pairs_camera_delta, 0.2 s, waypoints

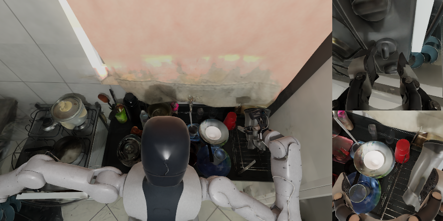R 453 71 997, -25 -36 90, 94 -29 15, 121. L -837 447 1088, -17 26 95, -14 95 -29, 31. Camera 1280, -1 -52 -85

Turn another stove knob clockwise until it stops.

L: position x=+0 y=+1 z=+9 rotation rx=+0.6 ry=+0.1 rz=-0.6 grip=+1
